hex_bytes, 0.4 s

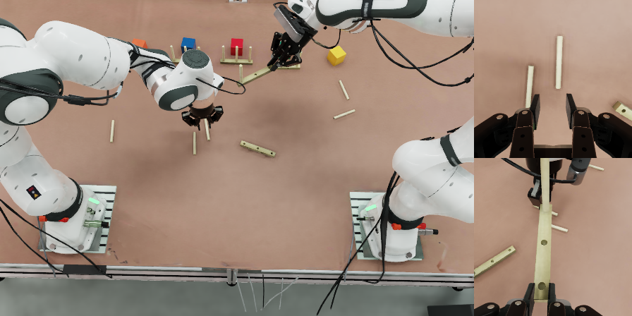R 132 926 740, -55 79 -29, -47 0 88, 17. L -97 1078 599, 0 100 -2, 98 1 19, 34. Camera 1169, 1 91 40, 100 -2 0

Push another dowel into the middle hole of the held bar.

8037FF804800800800FF78908599678008008009A7
